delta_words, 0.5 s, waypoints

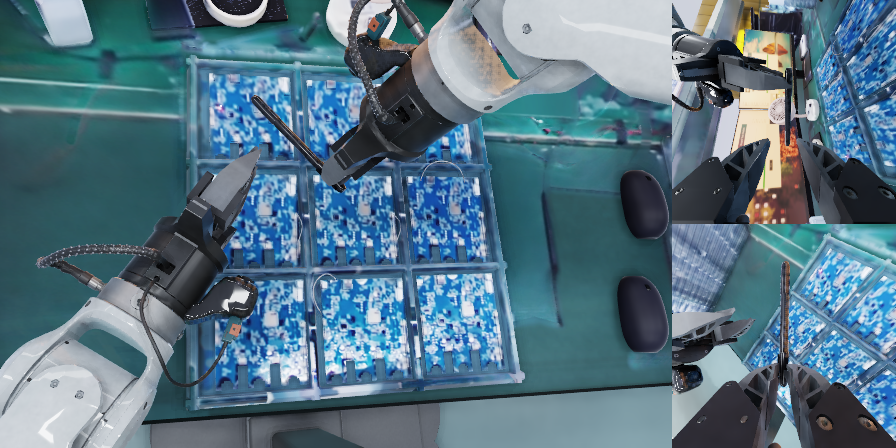R 115 509 204, -38 91 -16, 68 39 62, 11. L 25 508 206, 50 11 86, -4 99 -10, 32. Camera 717, 21 94 28, 98 -22 0

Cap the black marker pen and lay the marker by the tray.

R right 54 down 29 near 10 tipaway 1 cw 6 tipright 8 close 11 L left 15 up 3 near 28 tipaway 0 open 1
